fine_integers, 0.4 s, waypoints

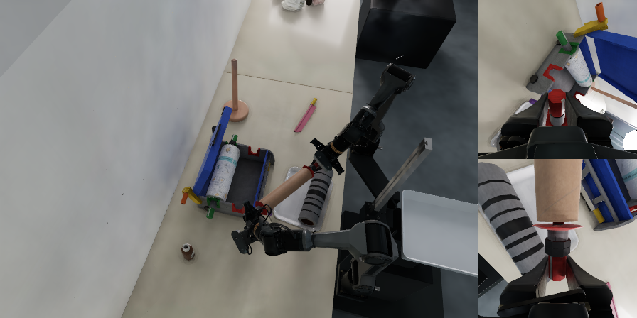R 187 -87 141, 35 9 -93, 78 -58 24, 23. L 388 215 202, 40 -53 -75, 56 -50 66, 23. Camera 316 639 1234, 13 -52 -84, -97 -25 0
18693,-8745,14053,26682,13873,5439,2279,38819,21477,20215,22391,9349,2295,2288

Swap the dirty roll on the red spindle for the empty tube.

18298,-9218,13843,28987,15535,3518,0,38779,21370,20251,21190,8018,3212,0
